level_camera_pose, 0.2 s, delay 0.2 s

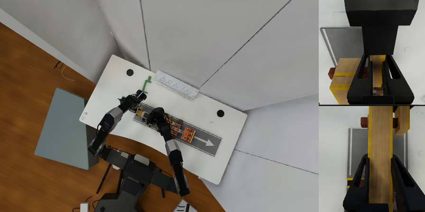R -92 1302 67, -64 72 28, 40 0 92, 31. L -167 1334 141, 0 100 1, 41 -2 91, 16. Camera 1430, 0 99 11, 100 0 0
R477826267436572528540500592031 L458834285500600501541498591016

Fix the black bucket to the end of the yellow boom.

R478825268437571531542497591000 L457834281499600499543501590000
